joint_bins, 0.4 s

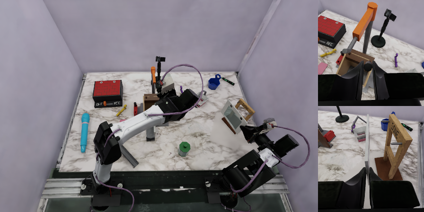R joints -62 65 25 3 -82 -34, 247 -410 157, 93 37 -8, 37 -93 -5, 5. L joints -58 111 107 -45 -74 -58, 370 7 289, 92 35 -19, 39 -91 18, 16. Camera -158 45 954, 56 -2 -83, -2 -100 2

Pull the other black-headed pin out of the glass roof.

128 132 128 137 129 134 0 128 128 128 128 128 128 0
